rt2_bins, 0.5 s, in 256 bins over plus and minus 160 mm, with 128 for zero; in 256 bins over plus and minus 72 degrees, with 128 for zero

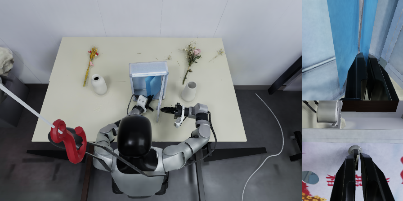R 279 -114 136, 12 99 -2, 1 2 100, 5. L 404 -61 62, 81 -58 -5, -58 -81 3, 2. Camera -137 -42 1019, 47 -1 -88, 0 -100 1

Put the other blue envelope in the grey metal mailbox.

0 128 128 128 128 128 128 255 128 127 128 128 129 128 169
